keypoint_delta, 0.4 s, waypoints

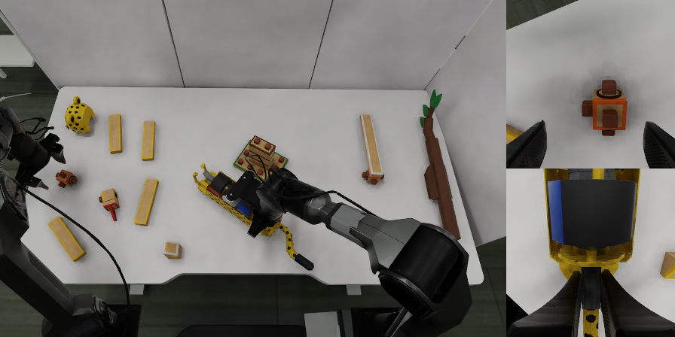R 43 765 242, -5 100 8, 58 -4 81, 14. L -505 780 358, -3 100 -2, 32 3 95, 70. Camera 856, 1 90 43, 100 -2 0

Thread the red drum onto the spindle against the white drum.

R500510500509500511493500489 L500500500503501505498500496
